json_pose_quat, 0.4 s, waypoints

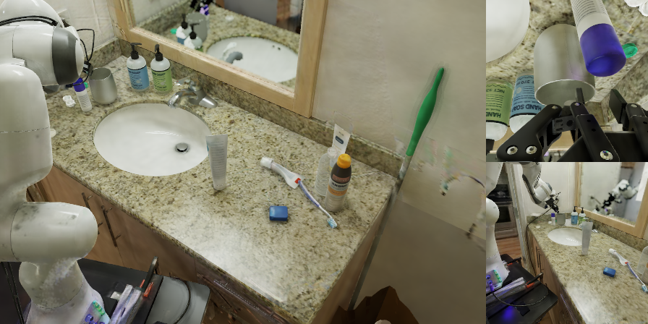R 722 305 131, 61 -4 -79, 18 98 9, 36. Camera -371 -501 952, 69 16 -71, 23 -97 0
{"arm": {"position": [0.722, 0.305, 0.131], "rotation": [0.321, 0.099, 0.942, 0.014], "gripper": 0.036}}

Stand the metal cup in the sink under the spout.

{"arm": {"position": [0.753, 0.303, 0.102], "rotation": [0.326, 0.101, 0.940, 0.011]}}
